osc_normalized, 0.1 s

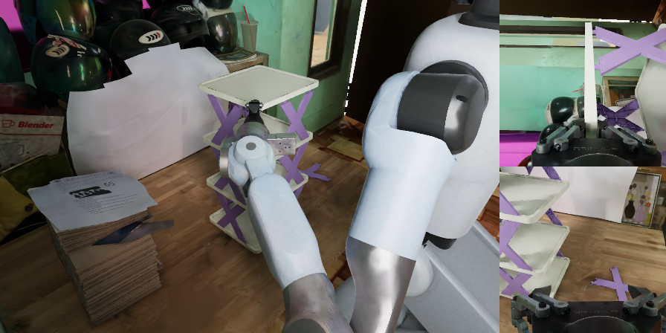R 301 -340 345, 79 19 -59, 26 -96 5, 103. L 454 59 526, 67 -74 -2, -2 1 -100, 15. Camera -133 683 893, 58 -60 -55, -72 -70 0

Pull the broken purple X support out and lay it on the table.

[0.063, 0.026, 0.023, -0.078, -0.030, 0.052, -1.00, -0.007, 0.045, 0.053, 0.003, 0.019, 0.035, 1.00]
